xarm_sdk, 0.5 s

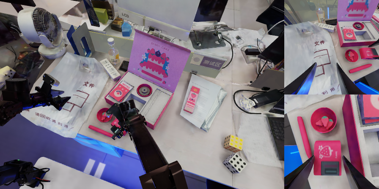R 333 15 57, 18 46 -87, 93 -37 0, 67. L 346 294 170, 72 -26 -64, -34 -94 0, 47. Camera 119 -162 756, 50 16 -85, 31 -95 0
right.set_servo_cartesian([333.4, 15.2, 56.8, -179.9, -29.9, 68.5])
right.set_gripper_position(650)
left.set_servo_cartesian([346.4, 294.1, 170.2, 179.6, -50.0, -19.4])
left.set_gripper_position(458)

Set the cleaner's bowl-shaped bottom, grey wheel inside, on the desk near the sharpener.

right.set_servo_cartesian([333.5, 15.9, 57.9, -180.1, -30.0, 68.6])
right.set_gripper_position(795)
left.set_servo_cartesian([346.4, 294.1, 169.9, 179.6, -50.0, -19.5])
left.set_gripper_position(461)
